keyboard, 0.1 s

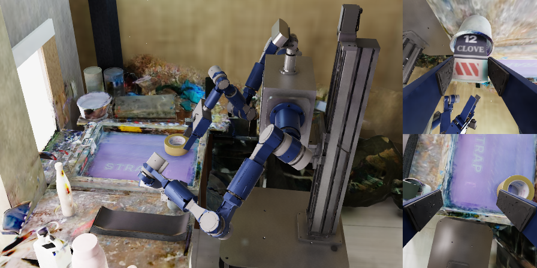R -60 1069 1515, -47 88 -2, -4 0 100, 86. L -103 1137 1286, 26 72 64, -95 7 31, 50. Camera 1367, 0 56 83, 100 0 0

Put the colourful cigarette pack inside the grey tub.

L> f3 x11
